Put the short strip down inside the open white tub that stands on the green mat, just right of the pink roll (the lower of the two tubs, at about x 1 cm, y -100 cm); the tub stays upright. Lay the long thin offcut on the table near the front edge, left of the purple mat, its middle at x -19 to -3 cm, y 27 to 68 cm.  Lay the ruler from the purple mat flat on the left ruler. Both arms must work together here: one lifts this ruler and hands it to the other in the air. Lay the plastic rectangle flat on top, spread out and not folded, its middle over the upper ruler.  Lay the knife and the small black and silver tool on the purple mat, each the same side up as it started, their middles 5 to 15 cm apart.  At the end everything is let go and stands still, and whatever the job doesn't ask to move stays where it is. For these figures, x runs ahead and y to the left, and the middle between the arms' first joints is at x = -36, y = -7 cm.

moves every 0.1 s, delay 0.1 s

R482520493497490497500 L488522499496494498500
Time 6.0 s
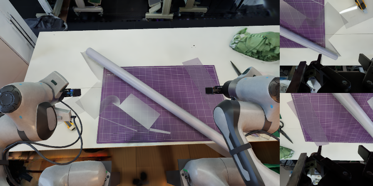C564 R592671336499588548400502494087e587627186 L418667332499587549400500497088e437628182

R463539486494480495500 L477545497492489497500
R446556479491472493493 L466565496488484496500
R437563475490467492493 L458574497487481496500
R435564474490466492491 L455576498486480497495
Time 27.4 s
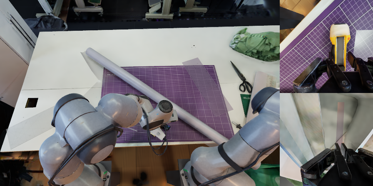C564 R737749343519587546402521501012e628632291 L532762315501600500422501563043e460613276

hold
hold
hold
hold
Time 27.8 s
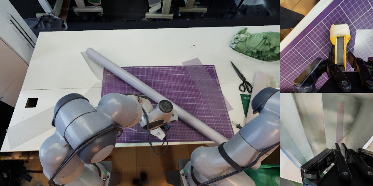C564 R738749343519587546402521501012e628632292 L532762315501600500422501563043e460613276

hold
R499500500500500500514 L499499499500500501521
R499500500500500500511 L499499499500500501521
R499500500500500500511 L499499499500500501521
R498500500 L499499500500500501516
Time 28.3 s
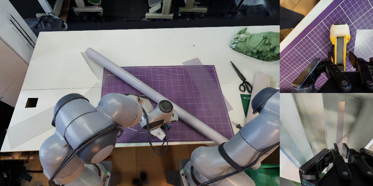C564 R738749343520587546402522501024e628632292 L532762315501600500422501563062e461613276

R497501500
R498501499 L498499500
R498501499
R498501499
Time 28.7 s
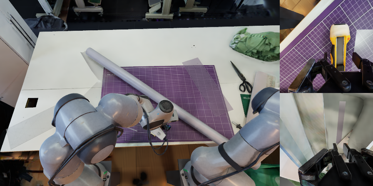C564 R738749343520587546402522501023e628632292 L532762315500600500422500563064e461613276

R498501499
R498501499
R498501499
R498501499
R498501499 L500480500
R498501499 L500460500
R494487492 L498444505500499499500
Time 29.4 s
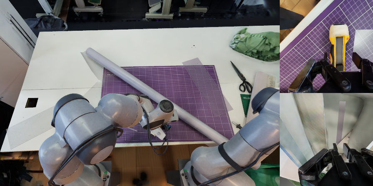C564 R738749343520587546402522501023e628632291 L532759315499600500422499563064e459612273

R491472485 L495434510499498498500
R485455478 L486441528499488494500
R480439475 L480452544498477491500
R467427481 L475464558498470488500
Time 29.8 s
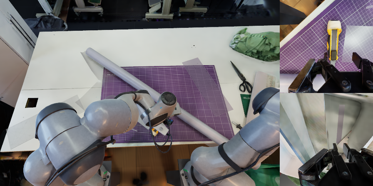C564 R738743339521587545403523500023e625627288 L531740322502600502415501553064e453606265

R455422487 L473473566497466487500
R439437507494501506495 L474476570497464487500
R427453524489502508495 L478475572497463486500
R421472541484503509490 L481473573498462486500
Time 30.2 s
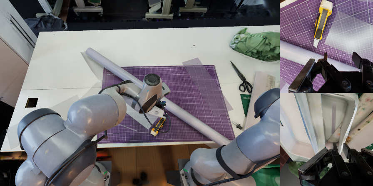C564 R725725339517589541402520498018e615616281 L520730342512599504403511520064e448605262

R421485550482503509495 L483472573498462485500
R427492551481503508490 L483473574498462485500
R434494548480503507495 L483474575498462485500
R443493546480503507490 L483476576498462485500
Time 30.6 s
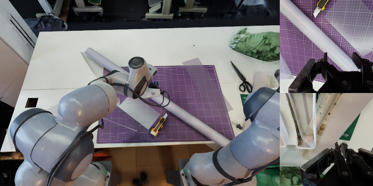C564 R699723356507597524400509495008e604612281 L513719363521597511404523482064e445605265

R450492548480503506495 L483478578497461485500
R458495553483503503492 L491489558497473488500
R462500558485502500500 L498499538498484492500
R463508565493499495500 L505507519498493494500
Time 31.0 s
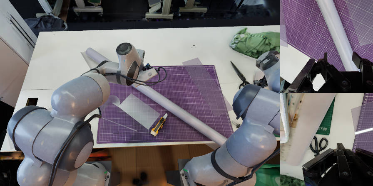C564 R679723371498600509400499494000e599614288 L506712380526595518417531454064e444606268

R463512569500497492500 L507509510498497495500
R463516572506495490500 L507508508499498496500
R462516574510495490500 L506507507499499496500
R463517577512495491500 L505506508500499497500
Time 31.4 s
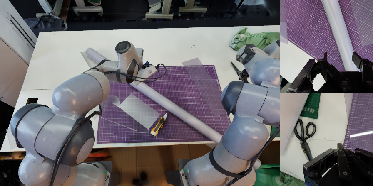C564 R664729391503599512401505486000e594619296 L507713381527595517419532451064e444606271

R463519578513495492500 L503505507
R464520580513495492500 L501503505
R465521582513495492500 L500501502
R465521584514494492500
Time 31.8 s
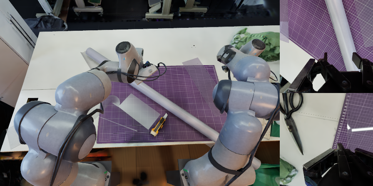C564 R649736412507596525403513479000e591625303 L509714383529594517420534450064e444607273

R465522586514494492500 L498498499
R473522574512495493500 L498498499
R480521561510496494500 L498498498
R492524543507499496500 L499498498
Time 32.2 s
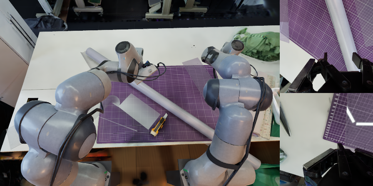C564 R637745431511593536406521473000e588634311 L508714383529594518420534451064e444607273

R499526530505500498500 L499498498
R504516521504501499500 L499498498
R505505517504501499500 L499498498
R506495516504501499500 L499499498
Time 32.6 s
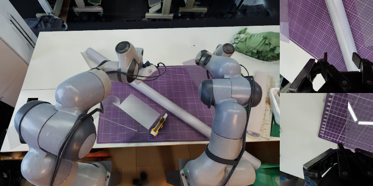C564 R636754435512592537407524473000e588641316 L508714383529594518420534451064e444607273

R504490515504501500500 L499499498
R503489514504501500500 L499499498
R503490513503501500500 L499500498
R503493510 L499501498
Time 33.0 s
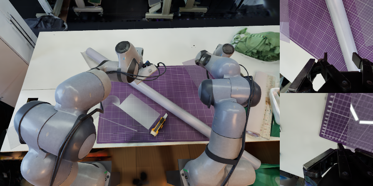C564 R636753437513591539407524474000e588642317 L508714383529594518420534451064e444607273

R502497507 L499501497
R501500503 L499501497
R500503501 L499501497
R500503500 L499501498
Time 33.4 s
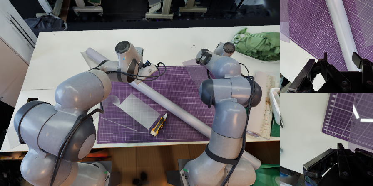C564 R637751439513591541407525474000e589643317 L508714383529594518420534451064e444607273

L499501498
hold
hold
hold
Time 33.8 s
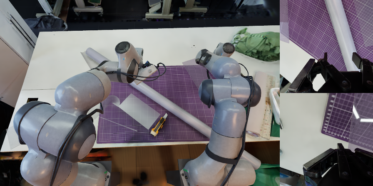C564 R637752439513591540406524475000e589643317 L508714383529594518420534451064e444607272

hold
hold
hold
hold
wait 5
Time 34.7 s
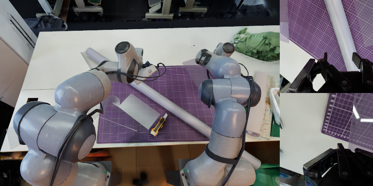C564 R637752439513591540406525475000e589643317 L508714383529594518420534451064e444607272

hold
R500502499
R500505498
R500507498
R499510498
R499513498
R499513499
R499513499
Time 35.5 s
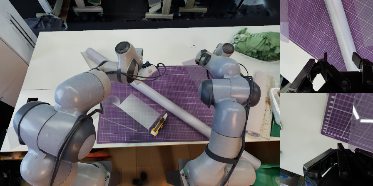C564 R637754438513591540406525474000e589644317 L508714383529594518420534451064e444607272

R499513500
R499512501
R499512501
R499513501
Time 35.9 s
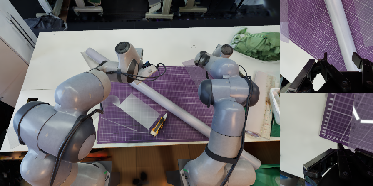C564 R637757438513591539407525474000e589645318 L508714383529594518420534451064e444607272

R499512501
R499512502
R499512502
R499512502
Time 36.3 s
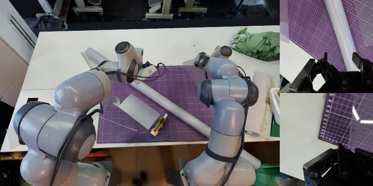C564 R637759437513591539407525474000e589646319 L508714383529594518420534451064e444607272

R499510503
R500509503
R500508503
R500508504
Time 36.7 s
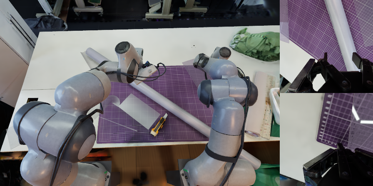C564 R636761437514591539407525474000e589647319 L508714383529594518420534451064e444607272

R500508504
R500508504
R500508504
R500508505
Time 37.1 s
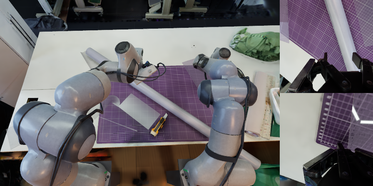C564 R636763437514591539407525475000e589648319 L508714383529594518420534451064e444607272

R500508505
R500508505
R500510505
R500511504
R500512504
R500514504
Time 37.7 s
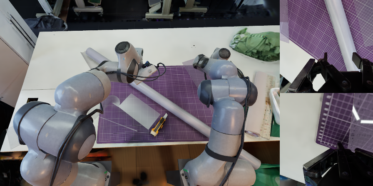C564 R636763437514591539406525475000e589648320 L508714383529594518420534451064e444607272

R500515504
R500500500500500500500
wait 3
R499503499
R498508498
R493511498
R489513497
R483515496501499501500
R478516495
R474516492500497501500
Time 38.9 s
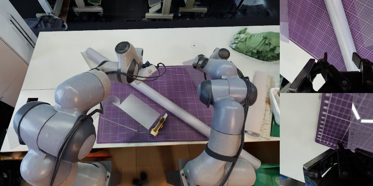C564 R635763438514590541407526475000e589648320 L508714383529594518420534451064e444607272

R472515488499496501500
R470517484498494501500
R468517481497493501500
R467517478497492501500
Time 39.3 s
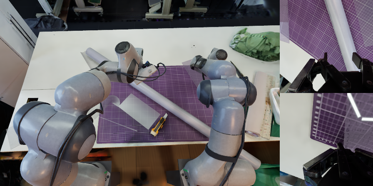C564 R631763439513589543407526474000e588647319 L508714383529594518420534451064e444607272

R464517475496490501500e498486493
R460518472496489501500
R462518471496490502500
R467520470496490502500
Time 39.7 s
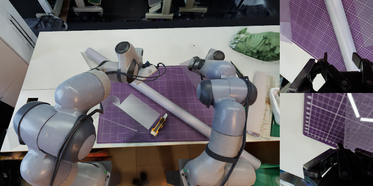C564 R625763438511589545409527469000e588645318 L508714383529594518420534451064e444607272

R470518470495490502500
R473520470495491502500
R475522471495492502500
R477523472495493501500
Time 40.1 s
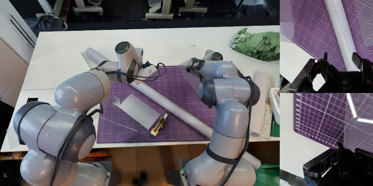C564 R619763435508589545411527463000e588643317 L508714383529594518420534451064e444607272

R481522474495494501500
R478524472495493501500
R476525471495492501500
R476522471495493502500
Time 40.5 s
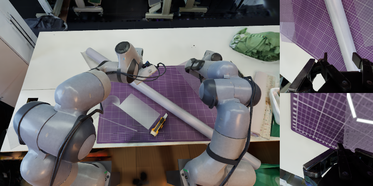C564 R618763434507588546412528461000e588642316 L508714383529594518420534451064e444607272

R478522471494493502500
R482522473494494501500
R485521474495495501500
R487520476495496501500
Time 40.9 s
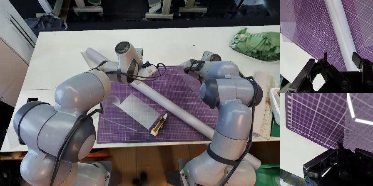C564 R615763433506589546413527459000e589640316 L508714383529594518420534451064e444607272

R488519477495496501500
R500500500500500500500
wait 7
R502485502 L527505499502499497491
R505471503 L555510498504498494492
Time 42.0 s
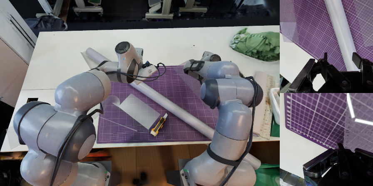C564 R615762433506588546413528459000e588639315 L509714383529594518420534451064e445608273

R501458502 L579516496505497491483
R496449498 L592520495506497490492
R484454503496504509500 L594521497506497489484
R475463508493508518500 L592520501506497490492
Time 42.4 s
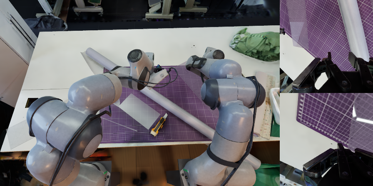C564 R616750436505588547412527460000e588636313 L533719379537590524425544451047e451611277

R469478518490512525500 L590522506507497490483
R468488529490514530500 L588524509507497491491
R470497537490516532500 L584531514508499490490
R471503543490516533500 L580536518509501489500
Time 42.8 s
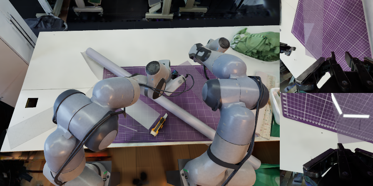C564 R606742440487592537405498470000e589636313 L560726378545584530432554451030e463620286

R476513541492514529500 L575544524510504488500
R481519538494512524500 L571549528510505488500
R487528529497508516500 L565549529509506488500
R491533521499505510500 L561547530509507489500
